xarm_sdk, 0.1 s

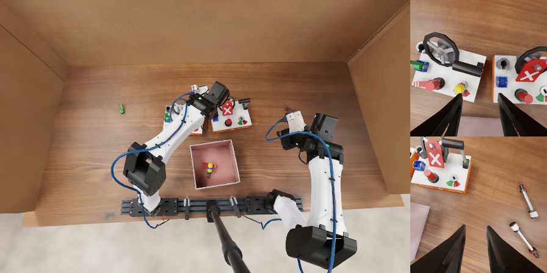R 274 -284 188, 54 16 -82, 29 -96 0, 30. L 383 34 168, 44 8 -90, 21 -98 1, 48. Camera 31 33 899, 31 -1 -95, -2 -100 0
right.set_servo_cartesian([274.1, -284.0, 187.7, 179.9, -34.7, 17.0])
right.set_gripper_position(268)
left.set_servo_cartesian([382.9, 34.4, 168.2, 179.3, -26.3, 12.3])
left.set_gripper_position(427)

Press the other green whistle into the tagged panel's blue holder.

right.set_servo_cartesian([274.1, -283.9, 187.7, 179.9, -34.7, 17.1])
right.set_gripper_position(270)
left.set_servo_cartesian([393.4, 76.4, 195.1, 178.9, -30.3, 14.1])
left.set_gripper_position(430)
